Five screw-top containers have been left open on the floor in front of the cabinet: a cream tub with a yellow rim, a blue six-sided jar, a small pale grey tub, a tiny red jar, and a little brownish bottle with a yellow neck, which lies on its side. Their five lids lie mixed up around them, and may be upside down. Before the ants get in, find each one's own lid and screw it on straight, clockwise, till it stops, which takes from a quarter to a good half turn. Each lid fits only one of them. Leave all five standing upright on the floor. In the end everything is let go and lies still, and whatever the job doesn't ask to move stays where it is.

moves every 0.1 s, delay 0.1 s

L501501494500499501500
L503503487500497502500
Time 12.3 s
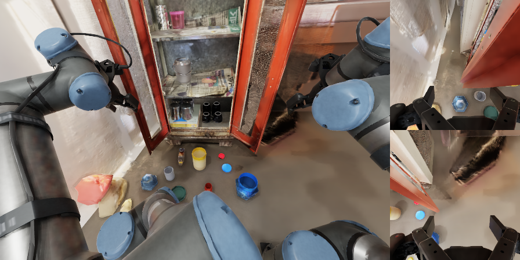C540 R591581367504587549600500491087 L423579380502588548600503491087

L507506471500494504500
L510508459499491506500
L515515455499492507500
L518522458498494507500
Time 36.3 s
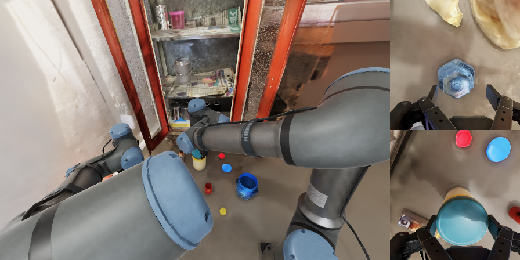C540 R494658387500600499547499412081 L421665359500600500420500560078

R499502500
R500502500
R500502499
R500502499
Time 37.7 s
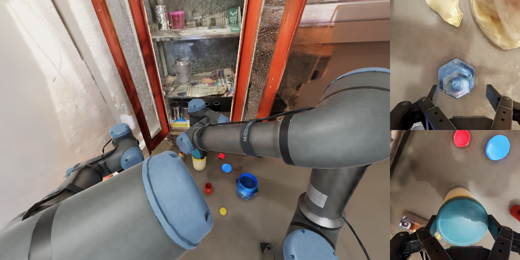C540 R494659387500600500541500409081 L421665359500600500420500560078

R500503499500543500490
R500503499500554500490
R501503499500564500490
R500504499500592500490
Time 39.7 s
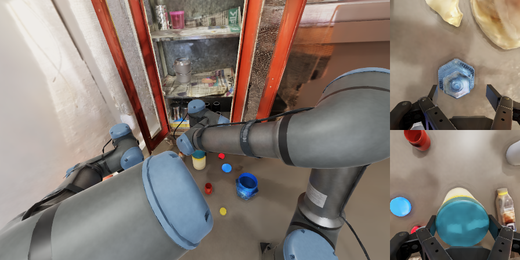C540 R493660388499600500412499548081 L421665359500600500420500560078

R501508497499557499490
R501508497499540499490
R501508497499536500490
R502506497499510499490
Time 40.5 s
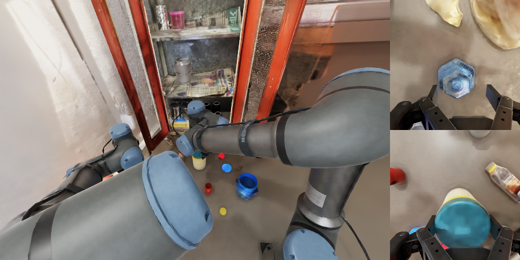C540 R493661388499600500446500584081 L421665359500600500420500560078

hold
hold
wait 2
R500500500500500500514 L505503502500499500500
R500500500500500500507 L510507503500497500500
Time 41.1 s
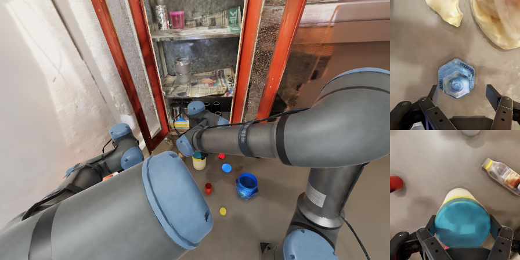C540 R493661388500600500446500584081 L421665359500600500420500559078

R500500500500500500507 L511514503
R499499500 L507518501
R500491500 L502520501
R500482500 L501520500
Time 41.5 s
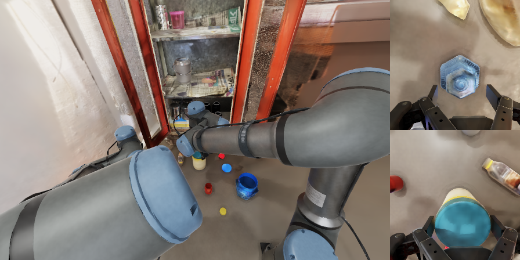C540 R494661387500600500446500584087 L424671360500600500418500557078

R511459498501494501472 L500518500
R521443497502489502472 L501517499
R530430495503484502474 L500512500
R531430495503484502492 L501508499
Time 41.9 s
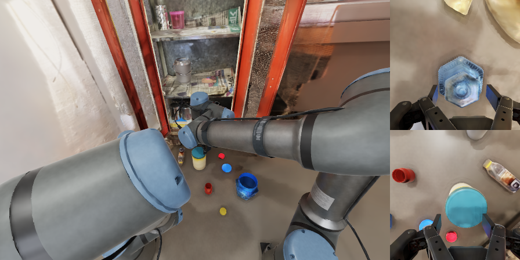C540 R499643386498600501437498578059 L424677360500600500418500557078

R533430493503485500500 L500503500500500500460
R534431493502487499500 L500502500500501500460
R535432491501489497500 L500501500500502500460
R536432491500489496500 L500501500500502500460
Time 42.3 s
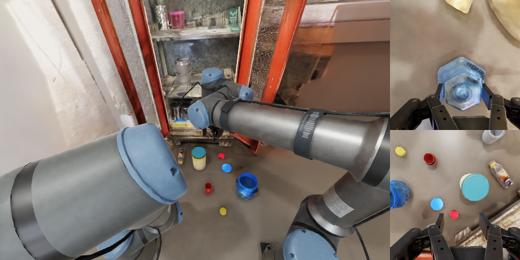C540 R511619384499600503424497565059 L424677360500600500419500558055

R537433494499486496500 L500501499499502500460
R537433498499482497500 L500501499499501499460
R536435503498478499500 L501491499499501499460
R534437505497476500500 L501482499
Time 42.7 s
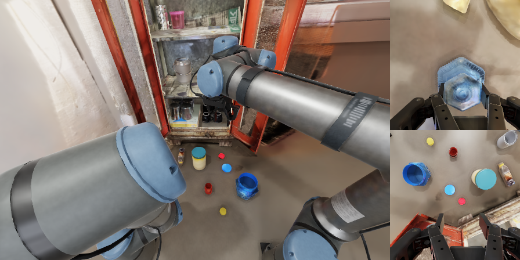C540 R524595382503600502412502548059 L424677360501600499420501559055

R526452506497480500500 L512473490501517500490
R517468504498486500500 L523471480501534500490
R508487502499494500500 L537472467502553500490
R503494501 L543476462501559500490
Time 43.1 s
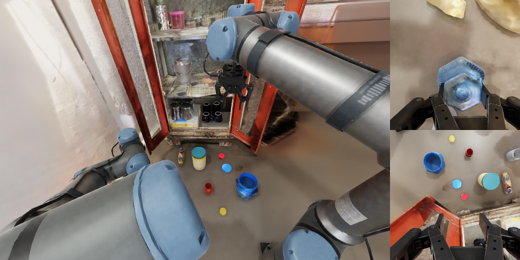C540 R532581384503600500404503529059 L431667354501600500444501583055

L548479464501564500490
L550480469501564501490
L552481480501564501490
L553482487502564500490
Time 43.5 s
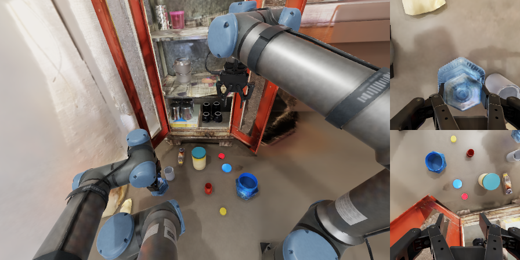C540 R532581384503600499404503529059 L449660342501600501520499598055

L557485498501564500490
L559487504501563500490
L562488512501563501490
L562488514501564501490
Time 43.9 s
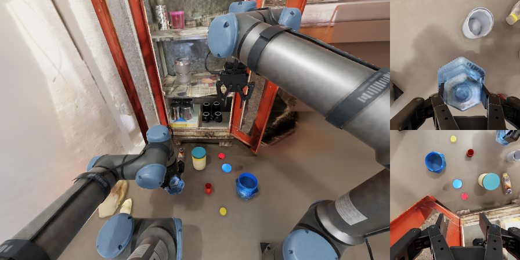C540 R532581384503600499404503529059 L470655343501600501584498554055

L563488513501564501490
L564488511501564501490
L564488506501564501490
L564488504500564501490
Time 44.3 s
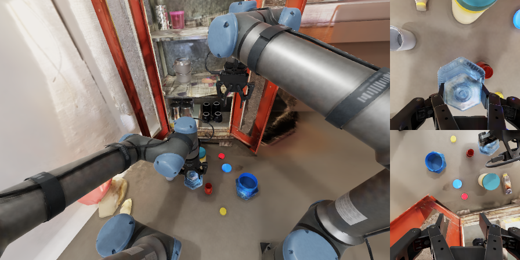C540 R532581384503600499404503529059 L493651347501600502597499477055

L565487498500564501490
L566486495500563501490
L564487491500562501490
L562487491499560501490
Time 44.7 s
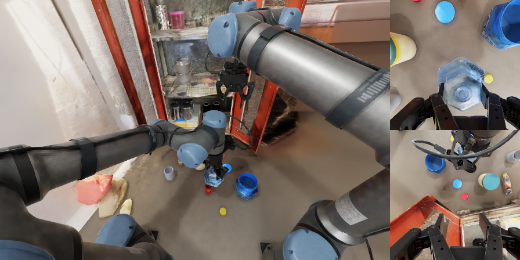C540 R532581384503600499404503529059 L516646345501600501552500414055

L547491493499545501490
L533493495500531500490
L514498498500514500490
L506499499500507500490
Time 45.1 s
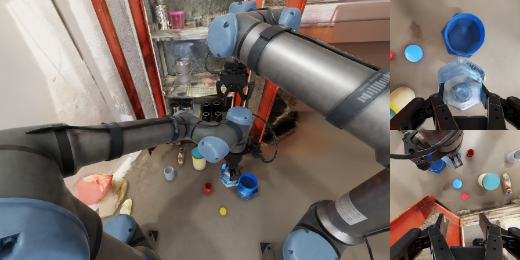C540 R532581384503600499404503529059 L530644343500600500508500400055

hold
hold
hold
L506500501
L511501501
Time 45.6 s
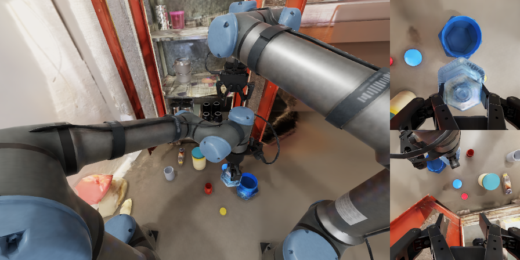C540 R532581384503600499404503529059 L530644343500600500508500400055

L525504501
L534506501
L544508501
L544508501
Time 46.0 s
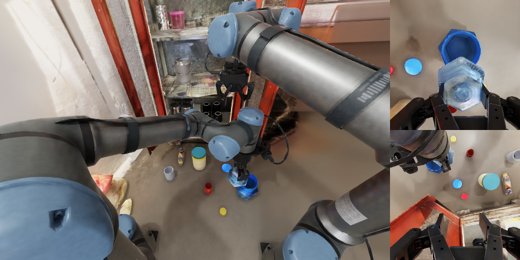C540 R532581384503600499404503529059 L541645344500600500507500400055

L534510500
L522512500
L509510500
L505507501
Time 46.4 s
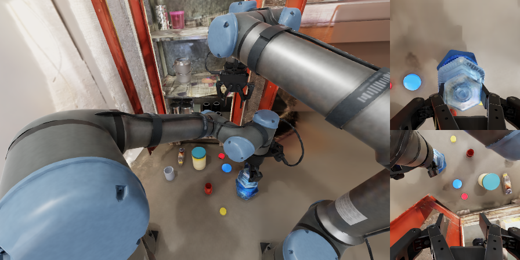C540 R532581384503600499404503529059 L550649344500600500507500400055

L501503500
L500502500
hold
hold
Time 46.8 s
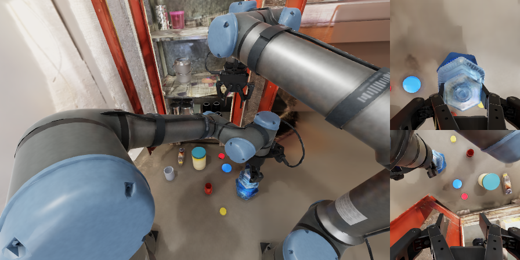C540 R532581384503600499404503529059 L551650344500600500507500400055

hold
L499502500
L499502500
L499502500
L500502500
L500502500
L500503500
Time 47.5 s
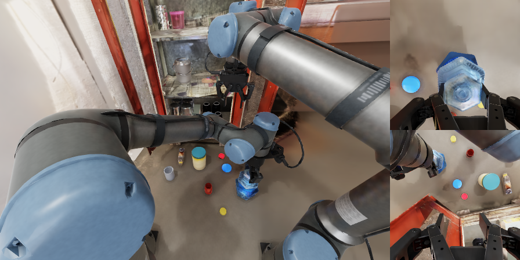C540 R532581384503600499404503529059 L551651344500600500507500400055

L500503500
L500503500
L500502500
L500502500
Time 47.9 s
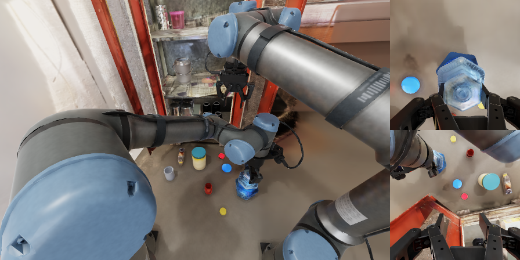C540 R532581384503600499404503529059 L551651344500600500507500400055

L500502500
L500503500
L500503500
L500503500
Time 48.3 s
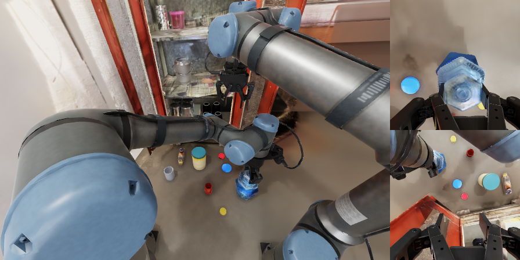C540 R532581384503600499404503529059 L551652344500600500507500400055

L500502500
L500502500
L500502500
L500503500
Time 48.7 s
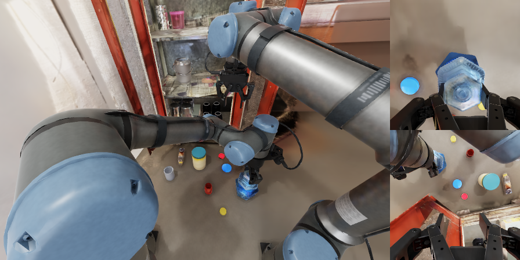C540 R532581384503600499404503529059 L551653344500600500507500400055

L500503500
L500503500
L500502500
L500502500
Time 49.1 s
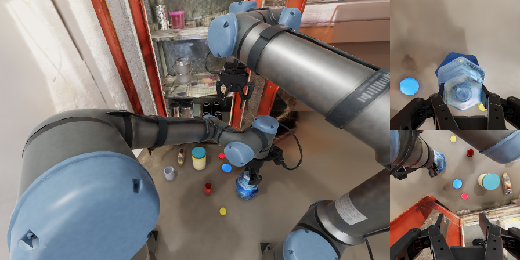C540 R532581384503600499404503529059 L551654344500600500507500400055

L500500500
hold
L500499500
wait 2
L500500500500503500490
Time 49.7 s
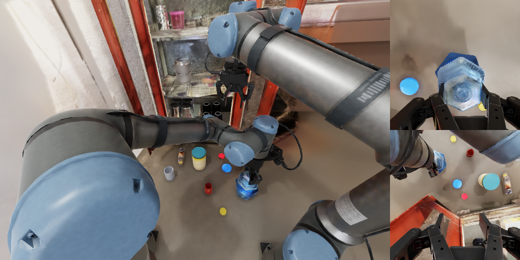C540 R532581384503600499404503529059 L551654344500600500507500400055

L500501500500506500490
L500501500500517500490
L500501500500525500490
L500502500500543500490
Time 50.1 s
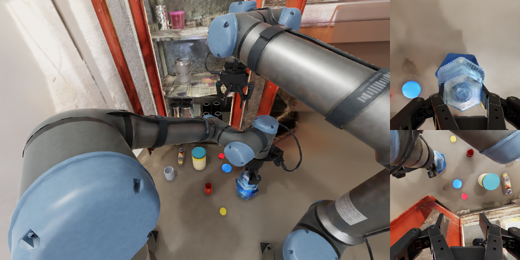C540 R532581384503600499404503529059 L551654344500600500490500400055

L500502500500554500490
L500502500500564500490
L500502499500564500490
L500502499500564500490
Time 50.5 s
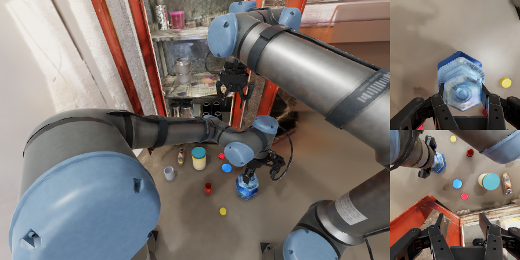C540 R532581384503600499404503529059 L551654344500600500427500432055

L500502499500563500490
L499501498500563500490
L499501498500563500490
L499501498500564500490
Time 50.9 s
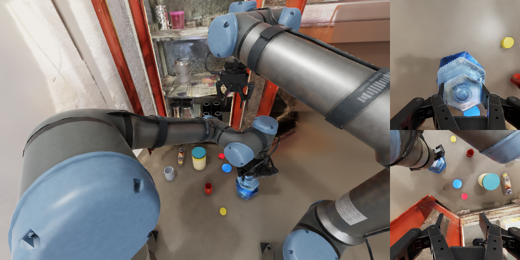C540 R532581384503600499404503529059 L551654344501600500401500483055

L499502499501589500490
L499502498501605500490
L499502498501591500490
L499502498500572500490
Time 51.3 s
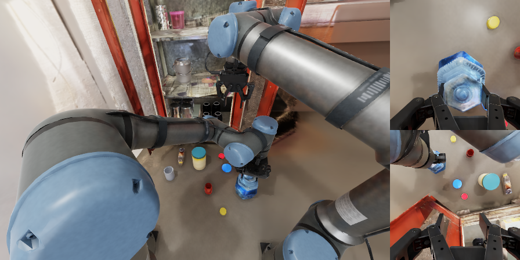C540 R532581384503600499404503529059 L551654344501600500414501550055

L499502499500553500490
L499502499500535501490
L499501500500522501490
L498501499500522501490
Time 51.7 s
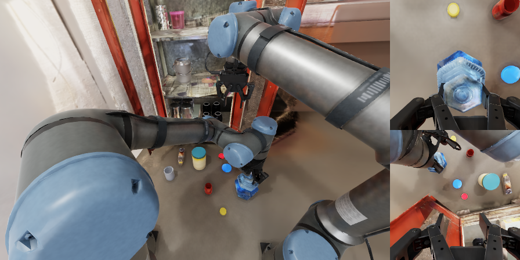C540 R532581384503600499404503529059 L551654344501600500450500586055

L499501499500523500490
L499501500500523500490
L499501500500523500490
L499501500500514500490
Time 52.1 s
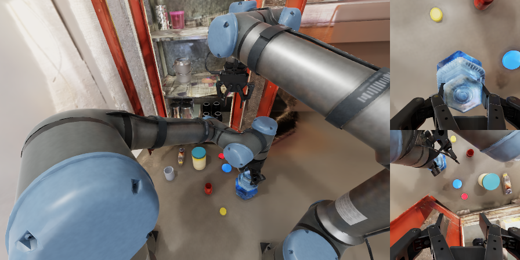C540 R532581384503600499404503529059 L551654344501600500479500598055

L499501500500506500490
hold
hold
L500500500
hold
L500499500
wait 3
